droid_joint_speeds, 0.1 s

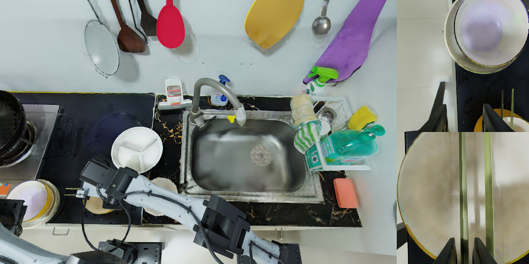R joints 68 131 115 -51 -9 -19, 178 282 264, 0 42 -91, 100 -1 -1, 15. L joints 70 74 74 -72 0 -19, 93 481 380, 10 29 -95, 99 -3 10, 31. Camera 63 14 1003, 43 -1 -90, 1 -100 1

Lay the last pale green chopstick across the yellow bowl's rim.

[0.01, -0.07, 0.31, -0.12, 0.02, 0.00, 0.86, 0.00, 0.00, 0.00, 0.00, 0.00, 0.00, 0.68]
